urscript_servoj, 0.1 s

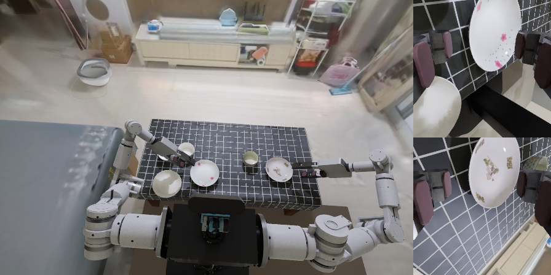R joints 144 -26 45 62 114 -86 7, 487 -550 99, 21 65 -73, 21 70 68, 101. L joints -123 -80 105 -93 -65 109 -28, 481 170 98, -14 -67 -73, -16 -71 69, 102. Camera -118 22 1388, 53 3 -84, 7 -100 1
servoj([2.5131, -0.4492, 0.7941, 1.0901, 1.9818, -1.5085, 0.1167]) # right
rq_move(0) # right
servoj([-2.1407, -1.4040, 1.8271, -1.6255, -1.1411, 1.8970, -0.4915]) # left
rq_move(1) # left

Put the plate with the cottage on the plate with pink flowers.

servoj([2.4994, -0.4572, 0.7928, 1.0897, 1.9798, -1.4936, 0.1119]) # right
rq_move(96) # right
servoj([-2.1272, -1.4078, 1.8331, -1.6259, -1.1310, 1.8860, -0.4846]) # left
rq_move(101) # left
